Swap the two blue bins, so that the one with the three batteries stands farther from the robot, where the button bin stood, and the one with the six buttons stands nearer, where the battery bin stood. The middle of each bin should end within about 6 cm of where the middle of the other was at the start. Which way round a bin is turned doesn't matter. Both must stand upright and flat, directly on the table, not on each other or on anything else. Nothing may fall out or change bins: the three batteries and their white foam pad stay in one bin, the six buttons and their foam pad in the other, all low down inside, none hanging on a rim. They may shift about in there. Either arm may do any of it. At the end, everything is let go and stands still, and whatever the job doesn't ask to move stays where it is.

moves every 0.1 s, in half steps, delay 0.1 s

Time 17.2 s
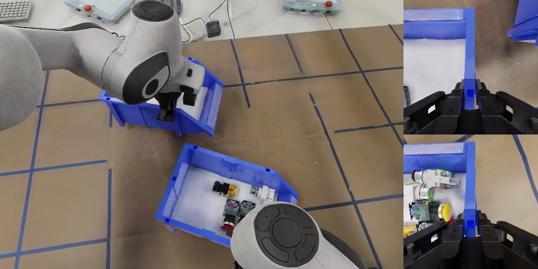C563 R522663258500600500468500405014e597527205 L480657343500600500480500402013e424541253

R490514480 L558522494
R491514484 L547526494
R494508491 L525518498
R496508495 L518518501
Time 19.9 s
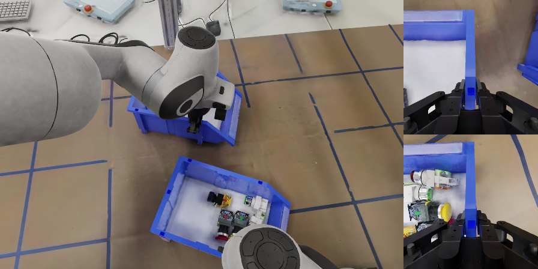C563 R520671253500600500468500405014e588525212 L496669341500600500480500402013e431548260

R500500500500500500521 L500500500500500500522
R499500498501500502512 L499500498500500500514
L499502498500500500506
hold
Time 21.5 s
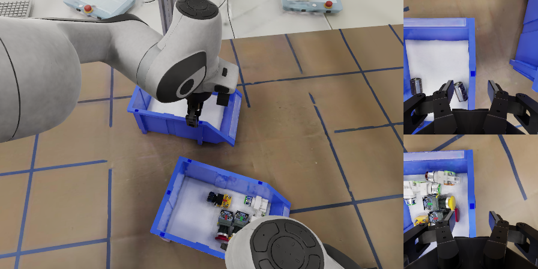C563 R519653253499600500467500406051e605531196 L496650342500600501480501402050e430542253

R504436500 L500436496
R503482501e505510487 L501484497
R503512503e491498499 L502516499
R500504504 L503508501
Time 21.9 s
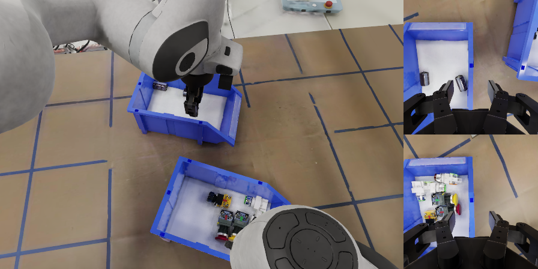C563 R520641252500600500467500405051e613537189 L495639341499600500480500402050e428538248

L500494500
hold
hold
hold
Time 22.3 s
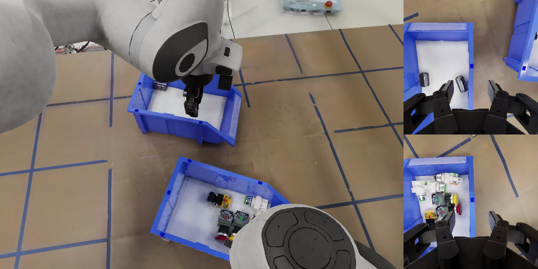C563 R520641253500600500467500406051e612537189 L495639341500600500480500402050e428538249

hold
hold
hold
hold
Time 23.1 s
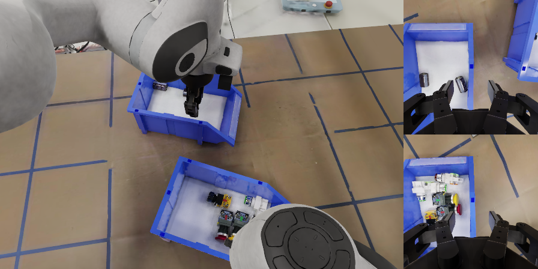C563 R520642253500600500467500406051e612537189 L495639341500600500480500402050e428538249

hold
hold
hold
hold
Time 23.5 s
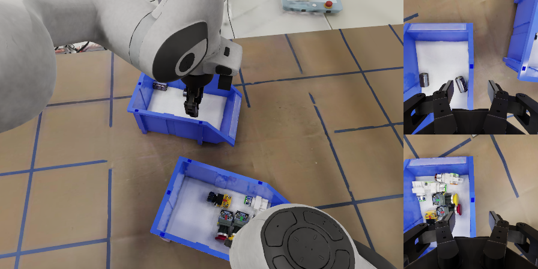C563 R520642253500600500467500406051e612537189 L495639341500600500480500402050e428538249

done
